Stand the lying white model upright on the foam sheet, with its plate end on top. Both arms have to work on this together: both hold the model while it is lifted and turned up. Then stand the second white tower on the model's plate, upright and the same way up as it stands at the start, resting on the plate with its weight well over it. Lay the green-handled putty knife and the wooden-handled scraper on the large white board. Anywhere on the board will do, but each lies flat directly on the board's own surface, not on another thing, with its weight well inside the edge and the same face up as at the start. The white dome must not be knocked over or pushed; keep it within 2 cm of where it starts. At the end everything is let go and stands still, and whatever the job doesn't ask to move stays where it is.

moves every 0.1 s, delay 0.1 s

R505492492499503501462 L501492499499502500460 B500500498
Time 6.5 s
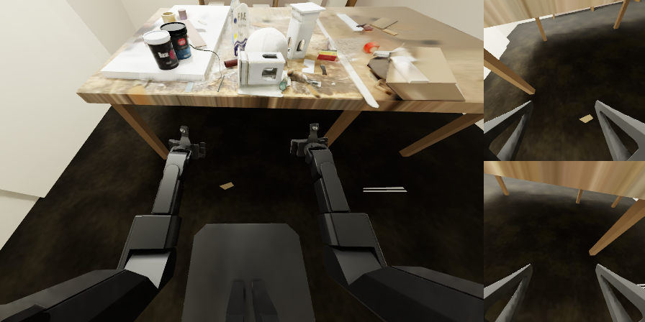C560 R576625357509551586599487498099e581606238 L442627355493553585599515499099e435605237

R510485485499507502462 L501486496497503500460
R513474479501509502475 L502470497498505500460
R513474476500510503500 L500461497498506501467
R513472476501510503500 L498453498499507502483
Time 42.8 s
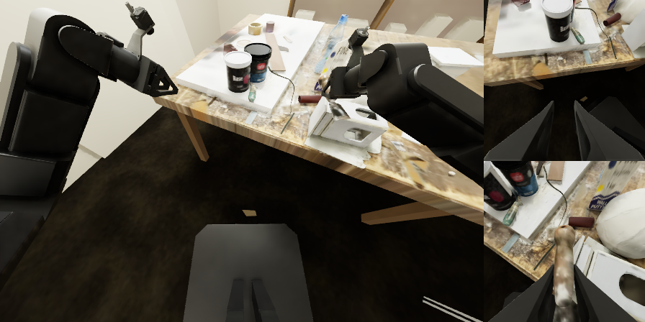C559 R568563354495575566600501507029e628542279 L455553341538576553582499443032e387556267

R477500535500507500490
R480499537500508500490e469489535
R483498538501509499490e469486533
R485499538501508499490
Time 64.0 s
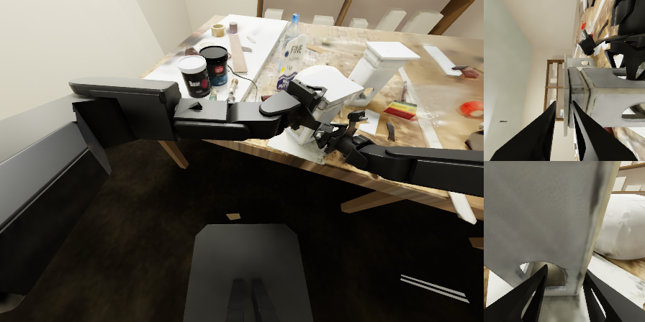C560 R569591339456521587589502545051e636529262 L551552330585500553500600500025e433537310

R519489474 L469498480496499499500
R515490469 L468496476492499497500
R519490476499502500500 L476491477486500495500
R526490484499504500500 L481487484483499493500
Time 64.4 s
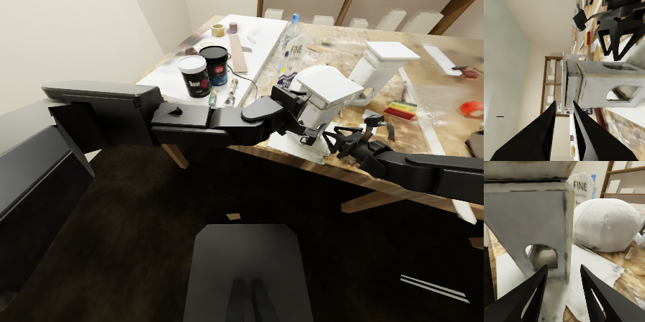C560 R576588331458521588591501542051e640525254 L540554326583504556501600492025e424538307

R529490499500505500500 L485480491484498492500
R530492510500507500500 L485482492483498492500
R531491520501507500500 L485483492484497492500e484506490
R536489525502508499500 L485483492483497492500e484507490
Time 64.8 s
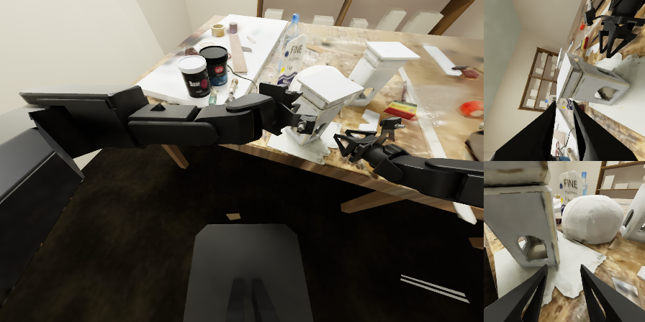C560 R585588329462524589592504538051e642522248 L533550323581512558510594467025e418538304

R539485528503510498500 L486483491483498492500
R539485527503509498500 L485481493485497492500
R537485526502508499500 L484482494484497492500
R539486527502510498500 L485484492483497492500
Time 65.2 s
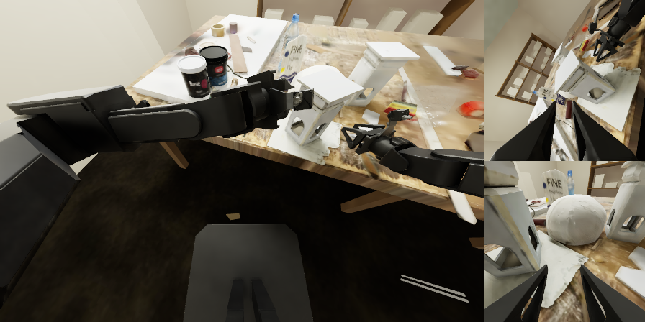C560 R595588336470526592595503530051e642521248 L528547322579520557520580444025e412540301

R538485527503509498500e501500496 L485483493484497493500
R535485526503508499500e501501498 L486483492484498493500
R537490524502509499500 L485482494485497492500
R535495522500509499500 L484483494485496492500e487505490
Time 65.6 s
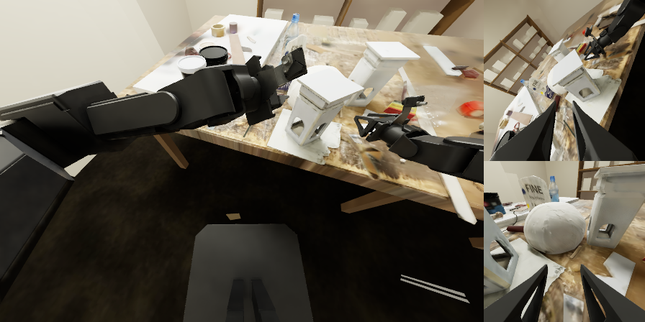C560 R608584345480525595598501520051e642520247 L522544321579528555530561426025e408540298

R532490525501508500500 L485485493484497493500
R532486527502508500500 L485484492484497492500
R534483528503508499500 L484482495485497493500
R533484527503508499500 L485484493485497493500
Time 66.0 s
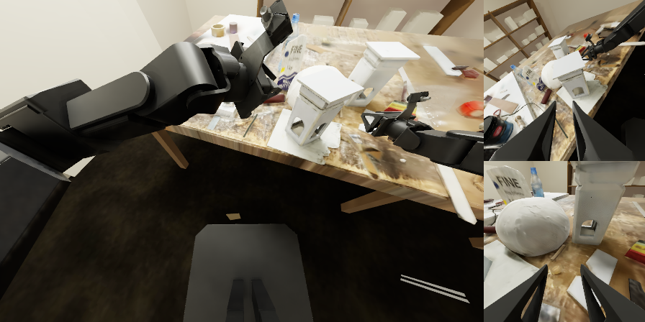C560 R619586351489529595599501511051e642521249 L517540319579535551538537415025e404541295

R523485519503506499500 L490487496492498495500
R519485517503505500500 L492489494493499496500
R518486516503505500500 L491491494490499496500
R520485518503505500500 L490488495492498496500e495506494
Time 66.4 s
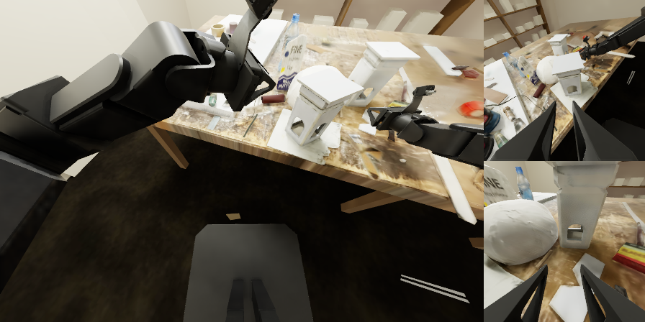C560 R627585356495529596600500505051e641522252 L513537318579539547543519412025e401541293

R516486515503504500500 L493491496495499497500e497506495
R514485513503504500500 L496492495496500496500
R512486512502503500500 L496492494496500497500
R511486512503503501500 L495492495496500498500
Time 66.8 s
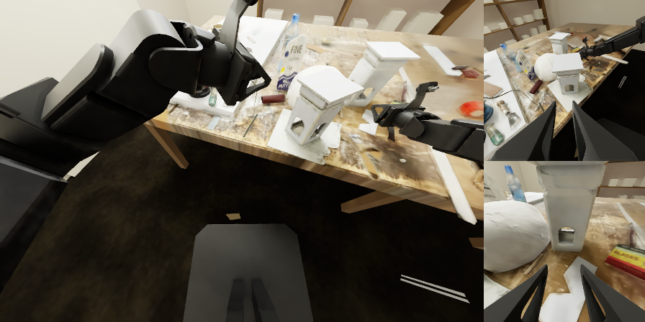C560 R631585359499529596600499501051e640522253 L511536318579541545546509411025e400543292

R511485512503503501500 L495493495497500498500
R510487511503503500500 L495493496497499498500
R510486511503503500500 L495493495496499498500
R509486510503503500500 L496493495497500498500
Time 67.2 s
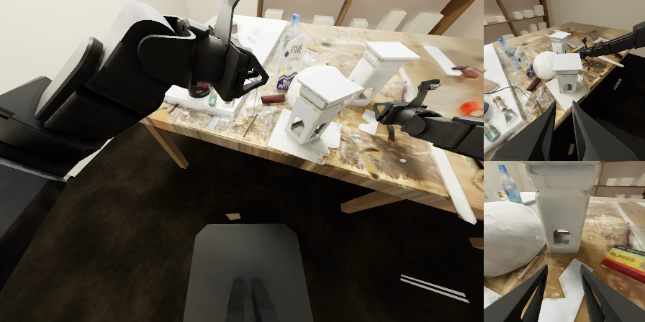C560 R634584361501530596600499499051e640523254 L509535318580542544547502412025e399543291

R507486509503502501500e500502499 L497494496
R505486507503501501500e501502498 L498496496
R504491504 L499496496
R503498501 L499496496
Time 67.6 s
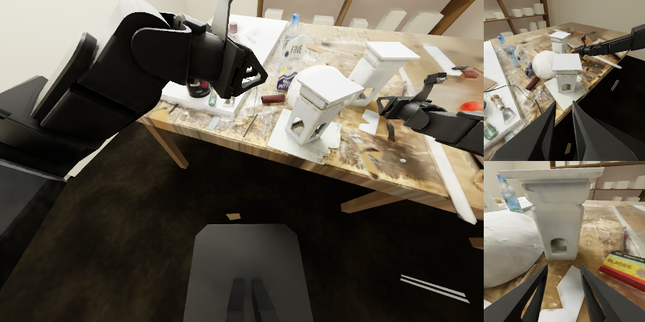C560 R635581364502527596600501498051e640523254 L509534318580542543547500412025e399543291

R503497502 L499496496
R503496502 L499497497
R502496502 L499498499
R500496502
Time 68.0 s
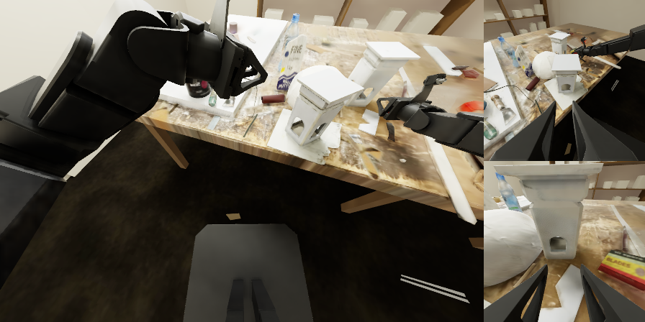C560 R636581364502527596600500497051e640523254 L508534317580542543547500412025e399543291

R500497501
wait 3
R504504509
R508509517
R513514525
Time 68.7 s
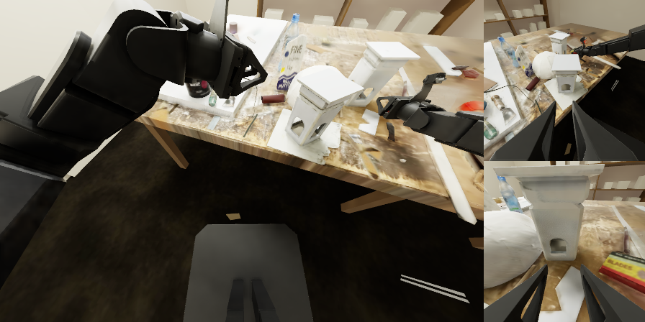C560 R636582366501527596600501498051e639525256 L508533317580542543547500412025e399543291

R516515526
R518514527500502498500
R517511525500503498500
R513505516501503499500
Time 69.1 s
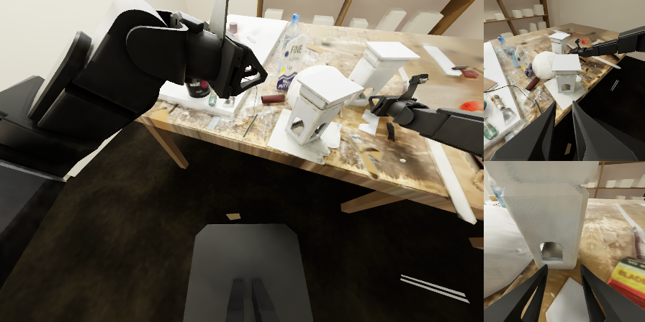C560 R639588376501527596600501499051e634530266 L508533317580542543547500412025e399543291

R510501514
R508500515
R507500517
R503499512
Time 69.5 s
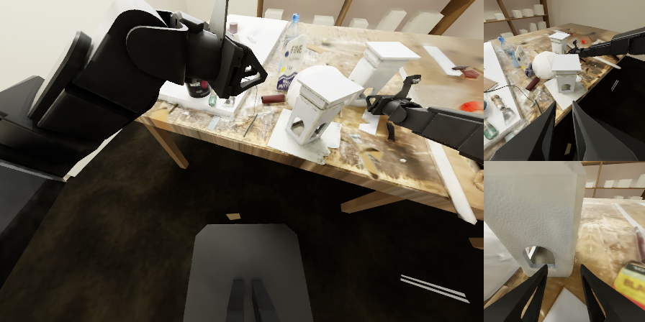C560 R641591382502527596600500498051e629533273 L508533317580542543547500412025e399543291

R504496510
R506494509
R505494510
R502493511
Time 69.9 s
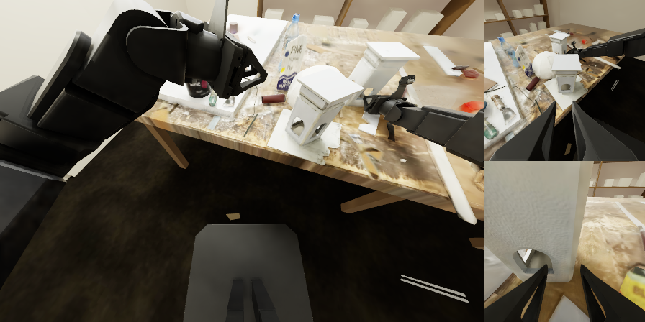C560 R642593385502527596600500497051e626536277 L508533317580542543547500412025e399543291

R502492511
R503492511
R503492508
R503492506
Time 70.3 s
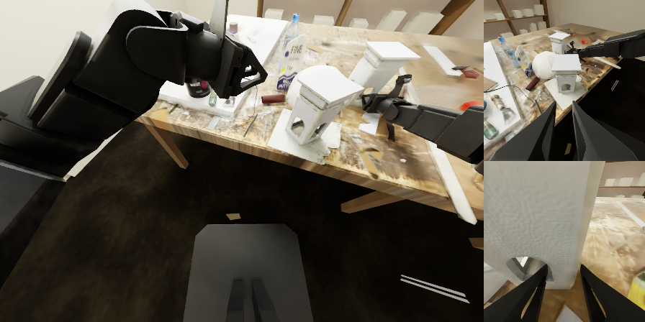C560 R641594388502527596600500498051e624537280 L508533317580542543547500412025e399543291

R503491503
R502491503
R501491503
R501491503
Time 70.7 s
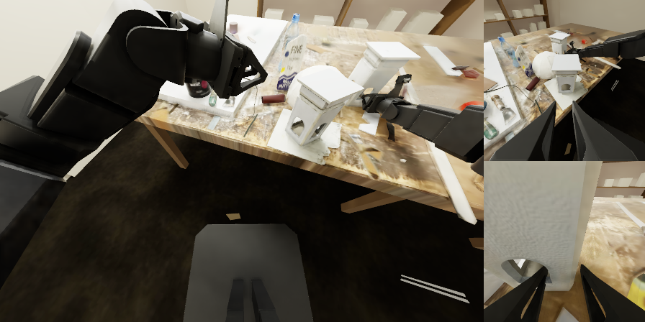C560 R642594388503527596600500497051e623537280 L508533317580542543547500412025e399543291

R501492503
R501496501
R501498500
hold
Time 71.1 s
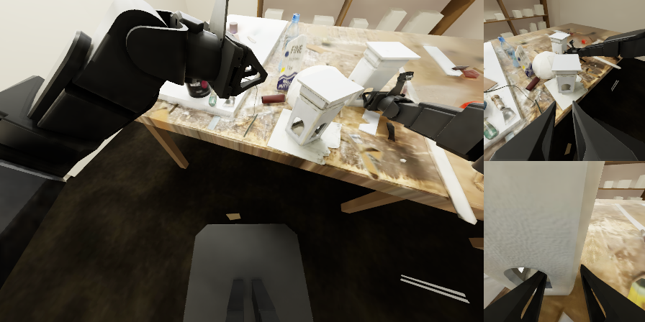C560 R642592389503526597600500497051e623536281 L508533317580542543547500412025e399543291

hold
R501499500500500500460
R501499500499500500460
R501499500500500499462
R500499500500500500475
